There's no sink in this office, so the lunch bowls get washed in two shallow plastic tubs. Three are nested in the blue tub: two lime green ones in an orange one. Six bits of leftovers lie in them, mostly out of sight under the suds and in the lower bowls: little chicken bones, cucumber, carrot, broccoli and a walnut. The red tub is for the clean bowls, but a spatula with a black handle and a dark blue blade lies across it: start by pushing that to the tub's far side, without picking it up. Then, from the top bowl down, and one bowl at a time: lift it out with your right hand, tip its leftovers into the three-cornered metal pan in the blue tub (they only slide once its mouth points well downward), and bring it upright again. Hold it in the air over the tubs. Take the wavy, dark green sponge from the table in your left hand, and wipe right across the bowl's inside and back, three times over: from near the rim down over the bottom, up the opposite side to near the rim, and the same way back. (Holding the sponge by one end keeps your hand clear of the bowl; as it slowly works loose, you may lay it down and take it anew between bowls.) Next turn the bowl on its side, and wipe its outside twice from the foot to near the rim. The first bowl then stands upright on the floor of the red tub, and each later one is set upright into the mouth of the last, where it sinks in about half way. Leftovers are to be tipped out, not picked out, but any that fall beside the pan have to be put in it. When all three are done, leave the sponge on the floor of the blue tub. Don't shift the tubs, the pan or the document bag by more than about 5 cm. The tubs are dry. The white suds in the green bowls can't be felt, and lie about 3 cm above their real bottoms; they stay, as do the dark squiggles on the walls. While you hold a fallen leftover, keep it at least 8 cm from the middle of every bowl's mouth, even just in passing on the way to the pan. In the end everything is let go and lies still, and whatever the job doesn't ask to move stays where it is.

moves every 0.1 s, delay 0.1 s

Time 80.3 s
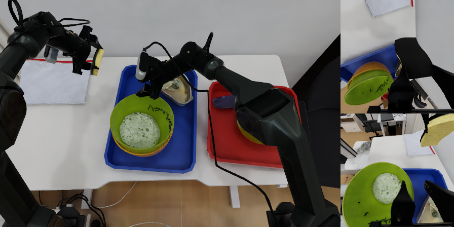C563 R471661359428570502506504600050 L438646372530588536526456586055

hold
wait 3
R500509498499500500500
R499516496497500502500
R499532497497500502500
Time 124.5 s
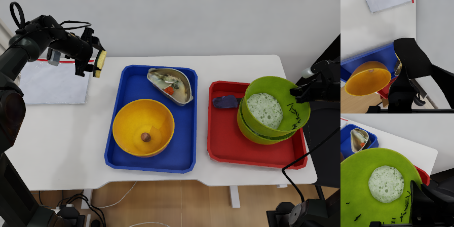C563 R609670360467579551588506548006 L440647371532587537524455586055

R504510500500501498537
R504506500500501498537
R504504500500501498526
R504504499499501497507
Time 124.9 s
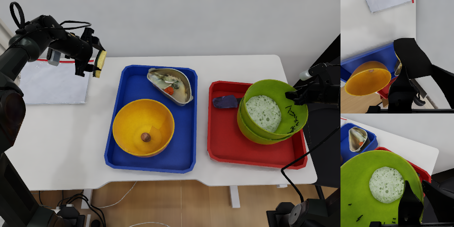C563 R609672360467579552588506547038 L440647371532587537524455586055

R504505498499501497500
R504505498
R502504498
R501496499
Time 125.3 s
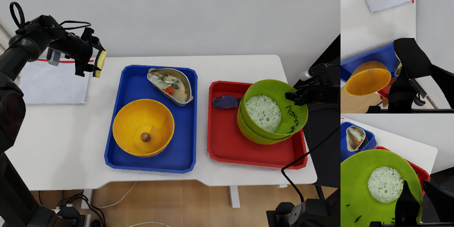C563 R610672360469580552589505546042 L440647371532587537524455586055

R500488499
R500472499
R500457500
R490456502501496500500
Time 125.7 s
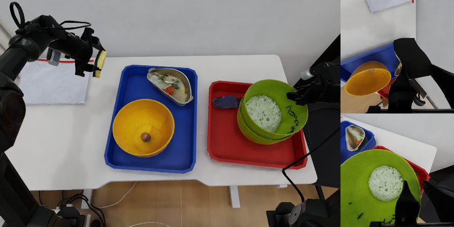C563 R611669359470581551589505545042 L440647371532587537524455586055

R482462502500494501500
R459474503499487502500
R439481504498481503500
R423488504498477503500
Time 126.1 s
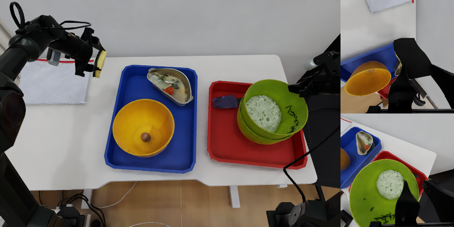C563 R604660360465580548586506551042 L440647371532587537524455586055

R417492504498475503500
R415495503498475503505
R415497502498476503505
R417502501498477503500
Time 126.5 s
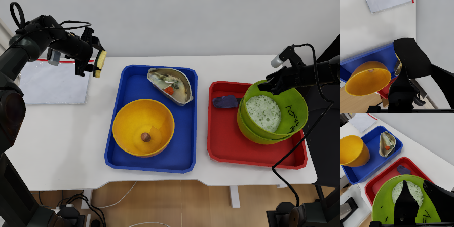C563 R575658361451580534568510573045 L440647371532587537524455586055

R417506499498477503500
R418508498498478503500
R418508498498479503500
R417508497499480503505
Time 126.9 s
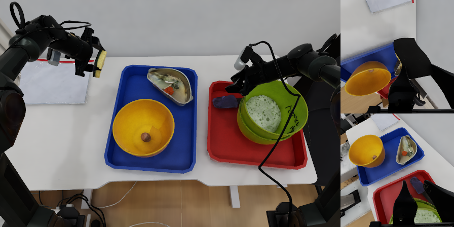C563 R546661361442579519547514587046 L440647371532587537524455586055

R417508497500481504505
R417508496502482504500
R417508496502483504500
R417507496504484505500
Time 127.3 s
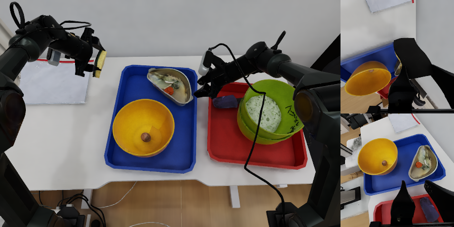C563 R518666359437578506527514595051 L440647371532587537524455586055

R417507497505485505500
R418507497506487506500
R420507497507489506500
R431505499507492506500
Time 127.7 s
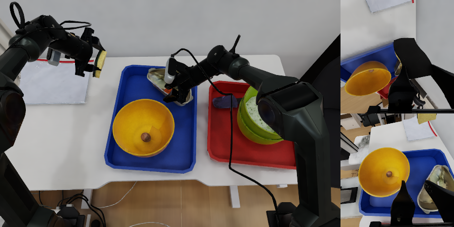C563 R487670357433574497506510599051 L440647371532587537524455586055

R441503499506494506500
R459500501505496504500
R472498502504498503500
R485496503503500502500
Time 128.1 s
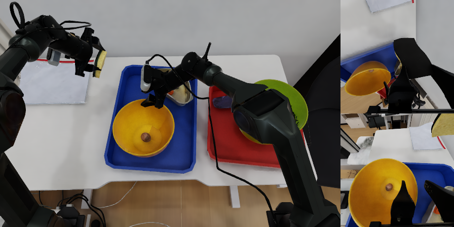C563 R472673355430571496499506600051 L440647371532587537524455586055

R492495504
R496495503
R496495503
R496495502
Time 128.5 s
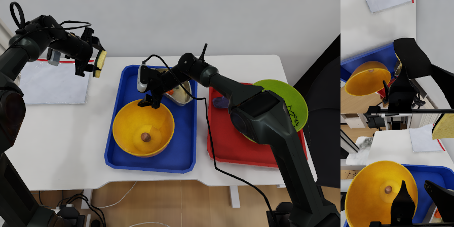C563 R470673355430571497499504600051 L440647371532587537524455586055

R496495502
R497496502
R498497501
R499498501
hold
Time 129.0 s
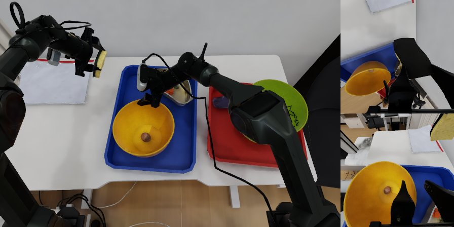C563 R470672356429571498500503600051 L440647371532587537524455586055

hold
hold
hold
R500508499499500501500
R499516499
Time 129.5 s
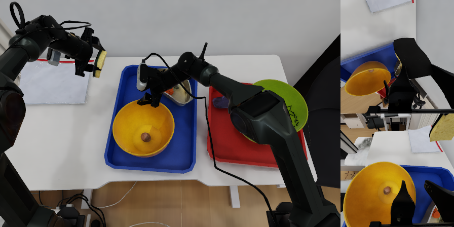C563 R469672356429570498500503600051 L440647371532587537524455586055

R500532499499499501500
R501545500
R501541500
R501531500
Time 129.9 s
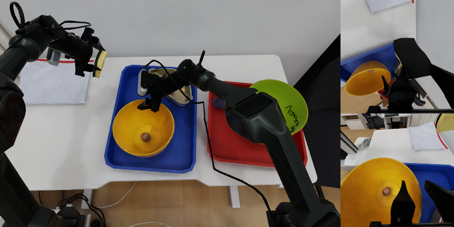C563 R469682356428569496500505600051 L440647371532587537524455586055

R500515501
R499504502
hold
hold
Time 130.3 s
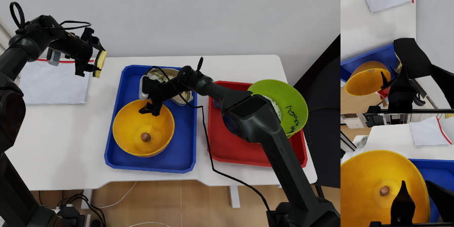C563 R469687356428570497500505600051 L440647371532587537524455586055

hold
R501502499
hold
hold
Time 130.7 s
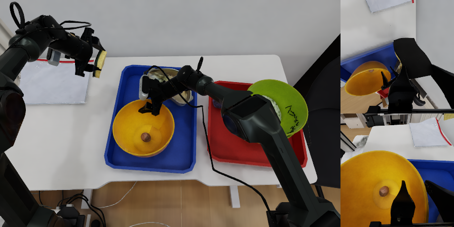C563 R469687356428569497500504600051 L440647371532587537524455586055

hold
hold
hold
R501501499500500500460
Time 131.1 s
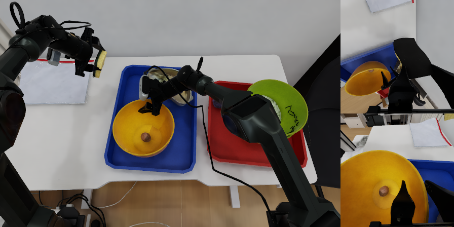C563 R469687356428569497499504600051 L440647371532587537524455586055

R501501499500500500460
R501501500500500500464
R500500500500500500483
R500499500500500500492
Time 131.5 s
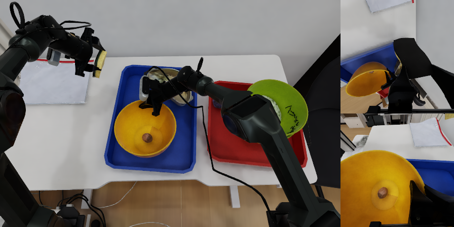C563 R469687356428569497499504600008 L440647371532587537524455586055

R500499500500500500492
R500500500500500500492
R500493500
R500487500
R501474499
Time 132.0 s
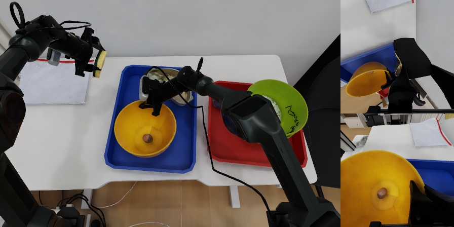C563 R469687356428569497499504600008 L440647371532587537524455586055

R500462499
R499450500
R499445499
R499454498
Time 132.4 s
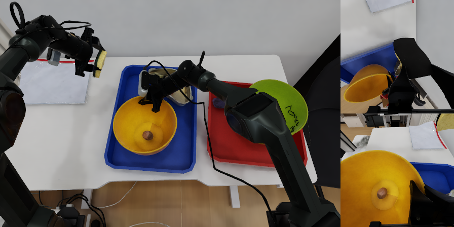C563 R469679356429570498500503600008 L440647371532587537524455586055

R499464498
R499476499
R499483500
R499485500
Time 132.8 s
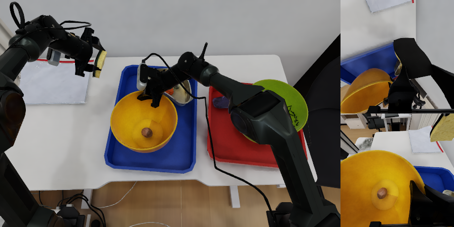C563 R470671356429570497500504600008 L440647371532587537524455586055

R498486501
R498486501
R498486501
R499487501
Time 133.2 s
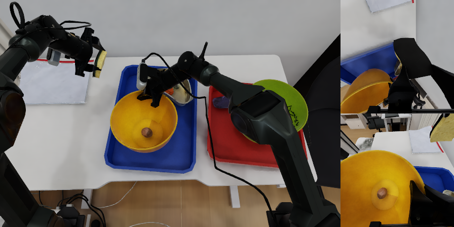C563 R469670356429570497499504600008 L440647371532587537524455586055

R499491501
R500496501
hold
hold
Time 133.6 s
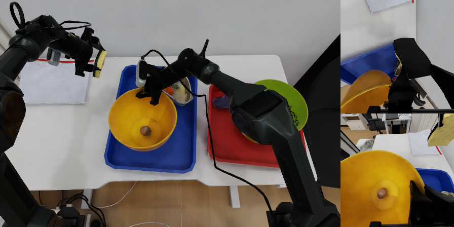C563 R469667356428569497499504600008 L440647371532587537524455586055

hold
R503502503497503500492
R505503505495505501492
R512507511488512501492
R517511516483518502492
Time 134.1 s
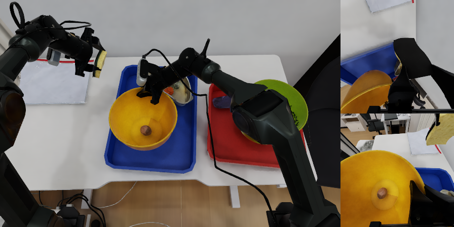C563 R470667357428569497503506600008 L440647371532587537524455586055

R521516520476524503492
R524520521472527503492
R525521520470528503492
R524520520470529504492
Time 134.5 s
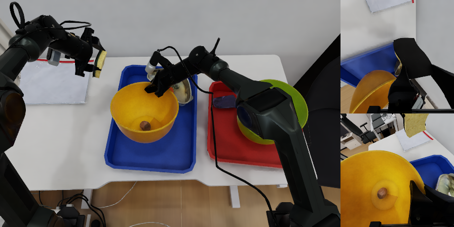C563 R478672364427568500528530591008 L440647371532587537524455586055

R522518518470529504492
R521517517469529505492
R520516515469528505492
R519516513469527506492
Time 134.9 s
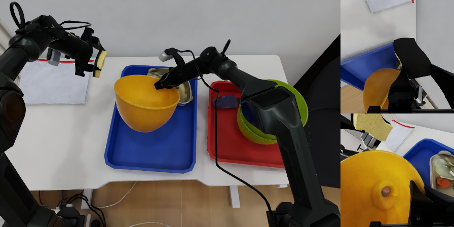C563 R487677369425566503553556563008 L440647371532587537524455586055

R517515511470526506492
R514514509470525507492
R511512506471524507492
R510510504471523508492
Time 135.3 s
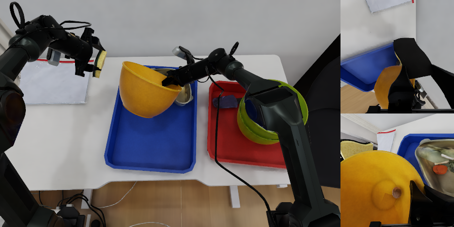C563 R494682372423564505563574524008 L440647371532587537524455586055

R507509501471520509492
R505510497470519510492
R503510494470516511492
R500507493471515512492
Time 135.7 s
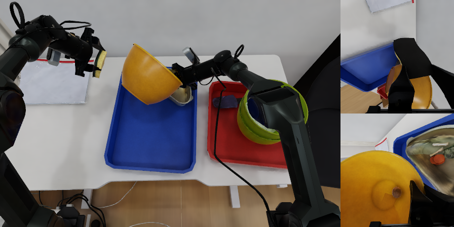C563 R496683372419559505558580484008 L440647371532587537524455586055

R499506492472514513492
R499504492472513513492
R500504491473512512492
R500504490473512511492
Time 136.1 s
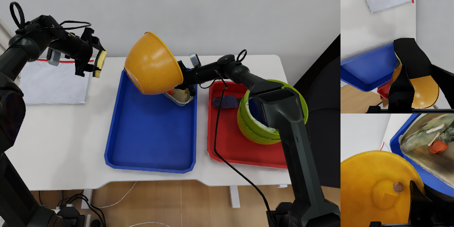C563 R495682370413550503542577452008 L440647371532587537524455586055

R500503491473511511492
R500501491473511512492
R499499492474510512492
R499499492475510512492
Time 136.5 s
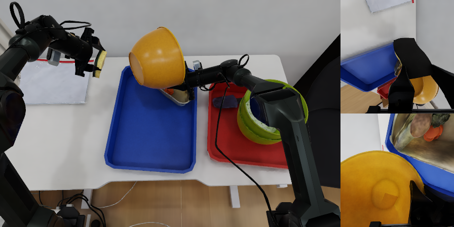C563 R495680367409540502526563427008 L440647371532587537524455586055

R498498492476509513492
R498498492476508513492
R498496494477507513492
R498496495478507513492
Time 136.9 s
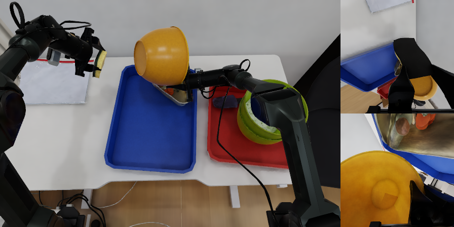C563 R493676366404528504508540409008 L440647371532587537524455586055

R498498495483505510492
R499500495487503508492
R499502495493501505492
R500504495496500503492
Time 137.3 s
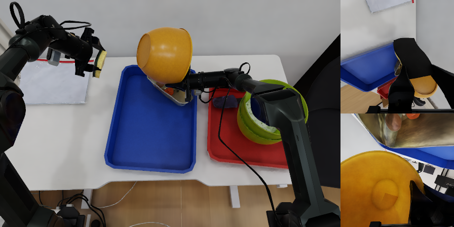C563 R492674365402521505501527404008 L440647371532587537524455586055

R500505496
R500506496
R500506496
R500505496
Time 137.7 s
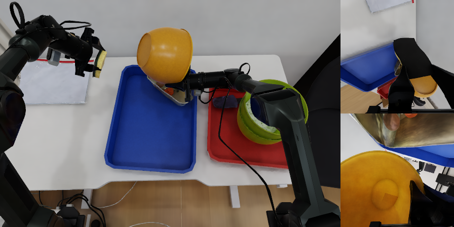C563 R492674365402521505500525403008 L440647371532587537524455586055

R500504497
R500503498
R500502499
hold
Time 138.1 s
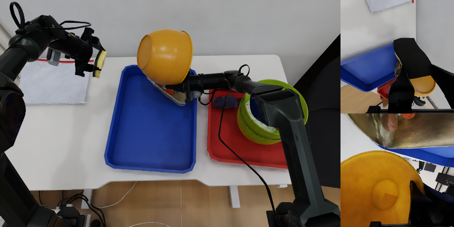C563 R492675364402520505500524403008 L440647371532587537524455586055

hold
hold
R502500498502500497492 L502499499
R503500497504499495492 L505497497
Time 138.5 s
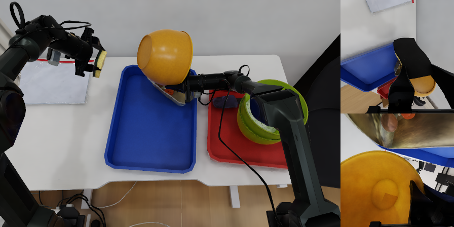C563 R492675364402520504501524403008 L440647371532587537524455586055

R508499495509496488492 L512493494499502501490
R512497495514494481493 L520490492499503501490
R519498494520492474492 L528486488498504502490
R524500492523490471493 L533482486497505502490
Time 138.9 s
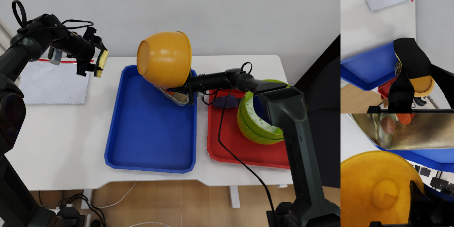C563 R496676361406534501511534407008 L444644369531588536527455585055

R528503492524489469492 L535480485497505502490
R530505492525489469492 L536478485498504502490
R532505493525489469493 L536477484499504502490
R532504493526488469492 L536477484499504502490
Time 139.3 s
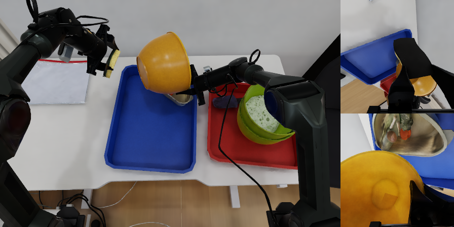C563 R505677358419558500534548419008 L454639365531589533531458585055

R531502494526487469493 L536477484499504502490
R531501495527486470492 L536478484499503502490
R530499497528485471492 L536478483499503502490
R531497499528485472492 L536478483499503502490
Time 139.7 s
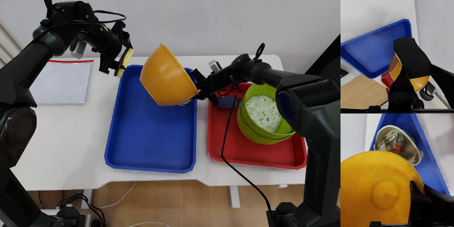C563 R517679354440580507562552440008 L466632361530590531536459584055

R531494501529485472492 L537479482499503502490
R531491503529484473493 L538479481
R530488505531484474493 L541481480499502500490
R528485506531483475492 L543482479
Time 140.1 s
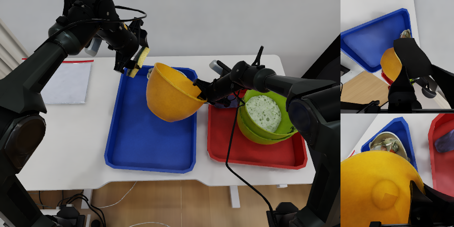C563 R529679352462590520585543469008 L478625356530591530539460583055

R526481506533483477493 L550487476497501496490
R524477508535483479493 L556492473495501494490
R521474509536484482493 L564501469491500491490
R519472511536485485492 L570507466488499489490
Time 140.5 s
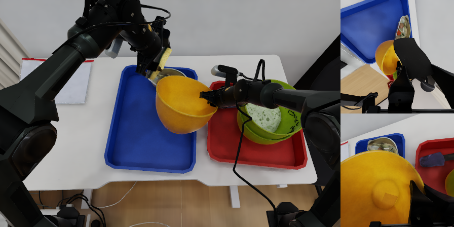C563 R540675351479587544597523501008 L497619348536589528538459583055

R514475511531487488493 L565509467487498489490
R508479511527489492493 L557509470487498490490
R503482511521492496492 L540507479490499493490
R501483512517494498493 L528506485493500495490
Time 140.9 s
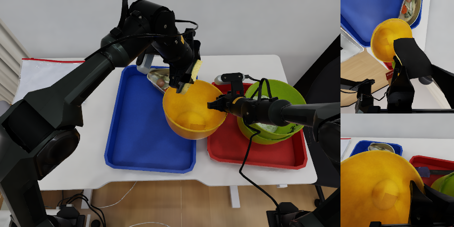C563 R546672352482578560598510517008 L515621340544587519531464588055

R498483512512496500493 L516504490496500497490
R497484512510498501493 L509503494497500499490
R496485511508499502493 L506503496
R496485511508500502493 L505503497
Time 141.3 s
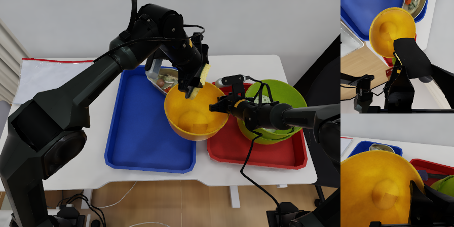C563 R546671352481575563598506521008 L519622337547587517530467589055

R496485511508500503493 L505503497
R497487509507500502493 L505503497
R498492506504500502493 L504502497
R499496502 L503502497
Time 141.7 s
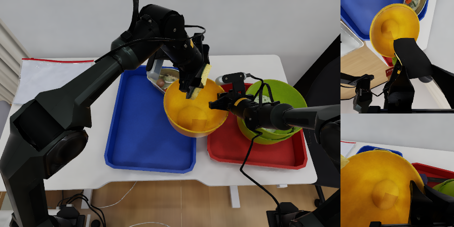C563 R546668355480571568597506522008 L520622337547587516530467590055

L501501498
hold
hold
hold
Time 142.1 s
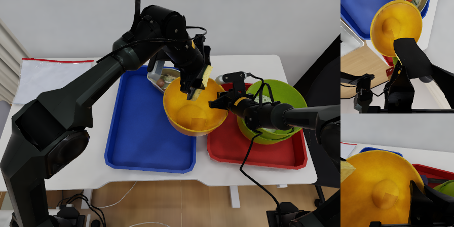C563 R545667355480570568597507522008 L520622337547587515530468590055

hold
L498507498497500501490
L497514496494500502490
L495533489486501503490
L493549484480501505490
L492555480478501506490
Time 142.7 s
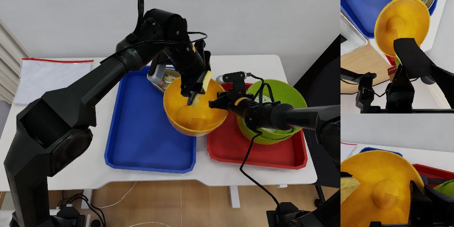C563 R545667355480570568597507522008 L521627334546588507531476592055

L492555477479502506490
L491538480486502504490
L490523483492501503490
L494524495496501503490
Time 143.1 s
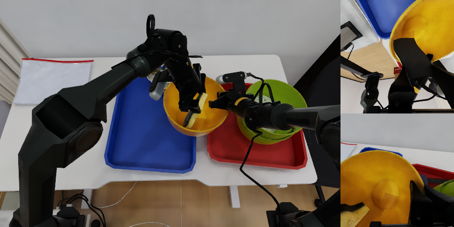C563 R545667355480570568597507522008 L519642327542590488533497594055

L497531504498501504490
L503548509499503508490
L508561513501504511490
L508558522507504511490
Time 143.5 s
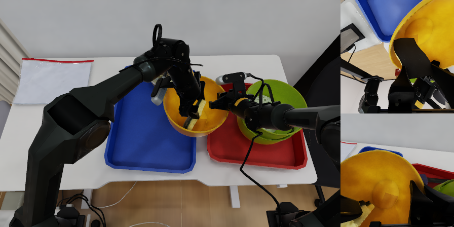C563 R545667355480570568597507522008 L520652328537592485534501594055

L507549529512503511490
L508531537520504506490
L511517542525505502490
L513500542526508497490
